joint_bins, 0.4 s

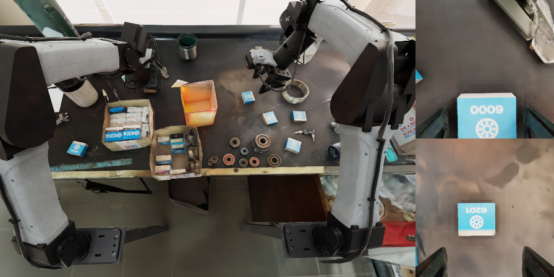R joints 6 142 130 -79 -25 -95, 467 -194 70, -7 41 -91, 98 18 1, 62. L joints -15 130 94 -30 -6 -13, 506 191 19, 42 0 -91, -2 -100 -1, 63. Camera 52 -2 548, 41 -3 -91, -2 -100 2

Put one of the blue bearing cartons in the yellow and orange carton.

130 126 118 137 128 130 161 128 127 126 130 128 126 141
